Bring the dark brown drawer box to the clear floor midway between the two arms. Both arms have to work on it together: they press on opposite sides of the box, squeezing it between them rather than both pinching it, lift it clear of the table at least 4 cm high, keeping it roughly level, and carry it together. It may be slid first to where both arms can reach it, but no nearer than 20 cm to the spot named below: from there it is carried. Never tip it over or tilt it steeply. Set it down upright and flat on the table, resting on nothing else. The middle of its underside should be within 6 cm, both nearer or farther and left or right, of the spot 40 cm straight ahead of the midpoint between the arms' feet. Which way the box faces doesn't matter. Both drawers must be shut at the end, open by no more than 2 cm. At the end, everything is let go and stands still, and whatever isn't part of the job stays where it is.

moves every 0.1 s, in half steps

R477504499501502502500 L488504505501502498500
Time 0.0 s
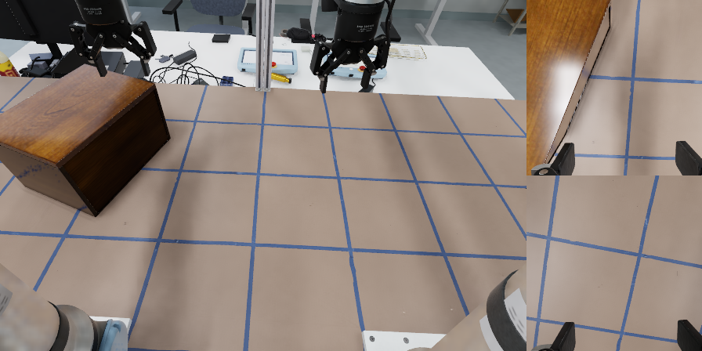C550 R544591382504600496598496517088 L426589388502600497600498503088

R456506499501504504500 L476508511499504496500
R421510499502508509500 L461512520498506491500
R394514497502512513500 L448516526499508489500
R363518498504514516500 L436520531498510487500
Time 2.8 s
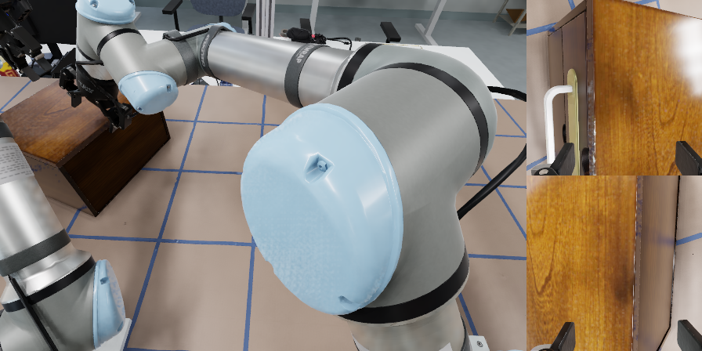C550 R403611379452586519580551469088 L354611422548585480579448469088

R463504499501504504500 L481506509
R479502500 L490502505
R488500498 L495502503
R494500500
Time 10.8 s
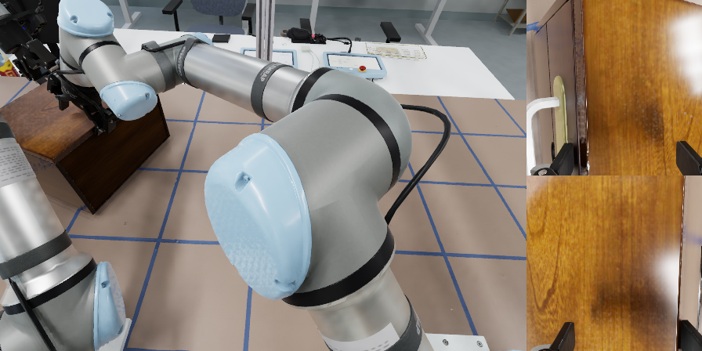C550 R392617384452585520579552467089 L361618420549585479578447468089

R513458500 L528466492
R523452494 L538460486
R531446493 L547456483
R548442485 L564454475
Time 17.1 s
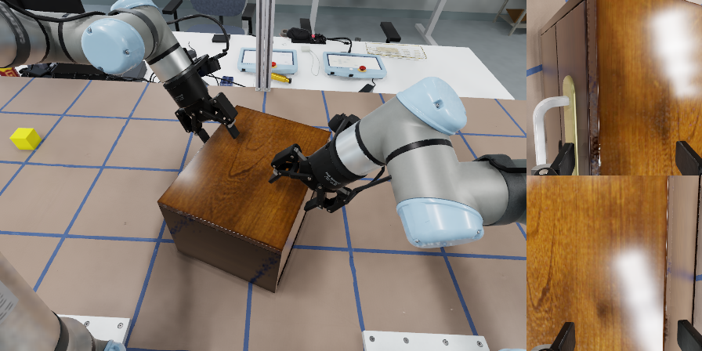C550 R514620334452585520578552467088 L478621373549585480579447468088

R541484483 L459484517
R533486487 L469486514
R536468484 L464466514
R541450481 L459448517
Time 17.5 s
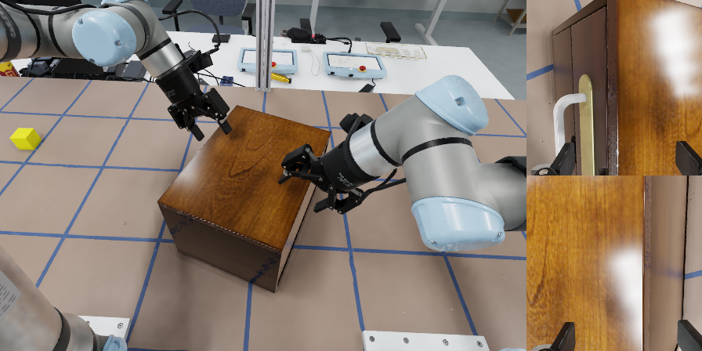C550 R518618332452585520578552467088 L474619375549585479579447468088

R541432483 L459430517
R538418484 L462418516
R529426488 L474424511
R519436491 L481434507
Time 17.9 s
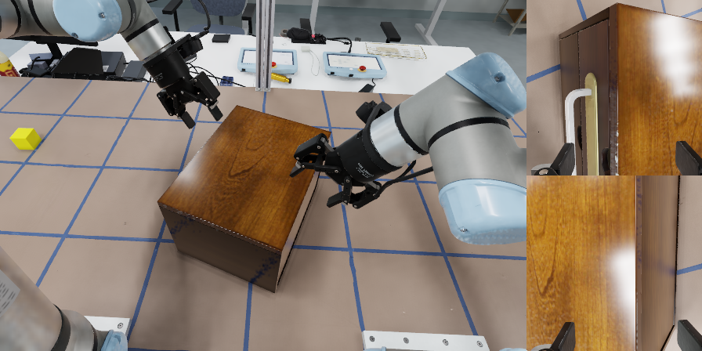C550 R522610330452585520578552467088 L469612377549585479579447468088

R510454495 L491454503
R505470497 L495470503
R502482499 L498482501
R502490501 L500490500
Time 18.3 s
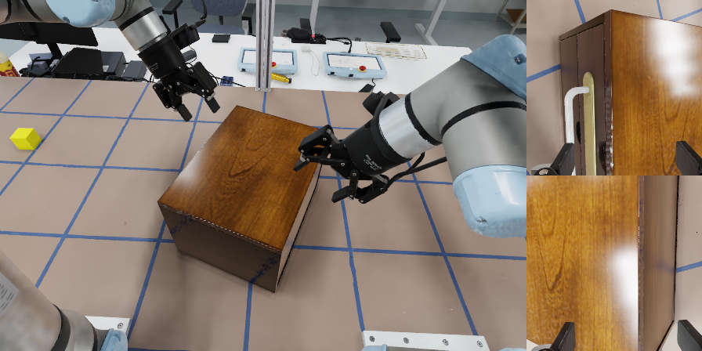C550 R523605330452585520578552467088 L468606378549585479579447468088

R502494501 L500494500
L500496500
L500496500
L500496500
L500496500
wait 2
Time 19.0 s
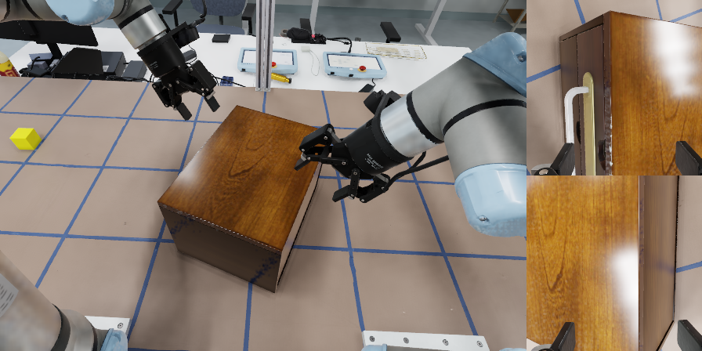C550 R524605330451585520578552467088 L468606378549585480579447468088

hold
hold
hold
hold
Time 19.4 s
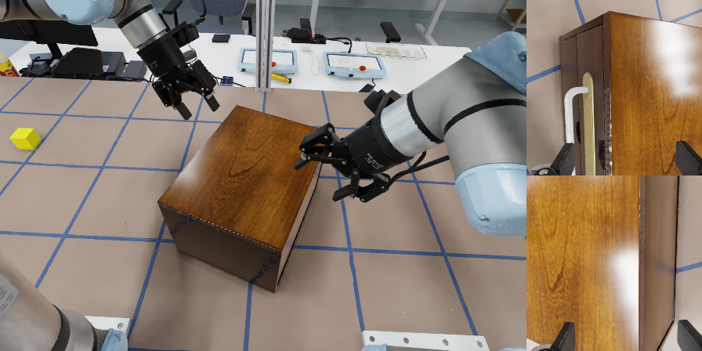C550 R524604330451585520578552467088 L468606378549585480579447468088

hold
hold
hold
hold
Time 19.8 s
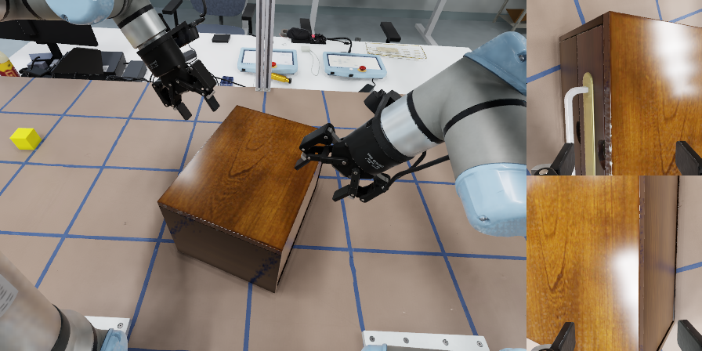C550 R524604330451585520578552467088 L468606378549585480579447468088

hold
hold
hold
hold
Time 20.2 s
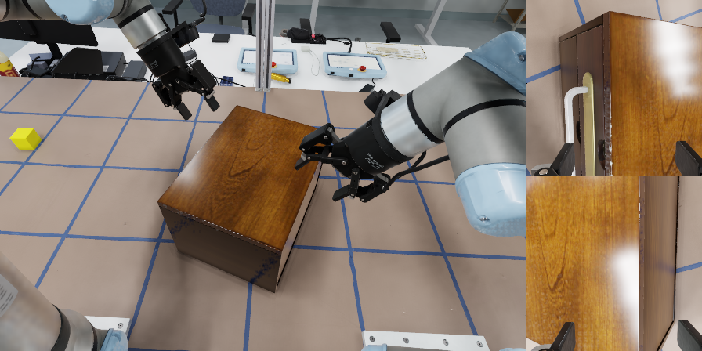C550 R524604330451585520578552467088 L468606378549585480579447468088

done
